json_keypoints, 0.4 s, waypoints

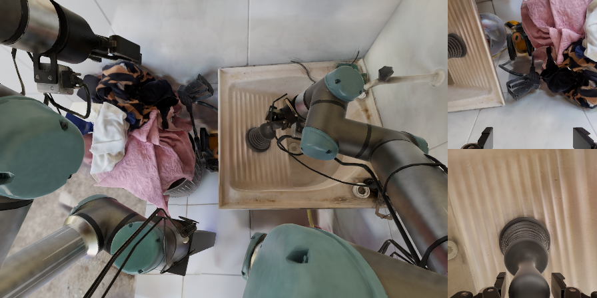R 443 -69 86, 13 36 -93, 0 93 36, 53. L 372 293 427, 49 -1 -87, -1 100 -2, 88. Camera 79 -16 769, 34 15 -93, 18 -98 -9
{"right": {"points": [427.7, -111.5, 197.2, 442.7, -102.9, 73.0, 442.9, -34.8, 99.2]}, "left": {"points": [312.8, 294.5, 530.8, 371.4, 347.1, 425.5, 373.0, 239.5, 427.6]}}

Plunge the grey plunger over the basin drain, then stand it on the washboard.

{"right": {"points": [427.8, -111.4, 196.4, 442.8, -78.3, 81.6, 442.8, -59.2, 88.9]}}
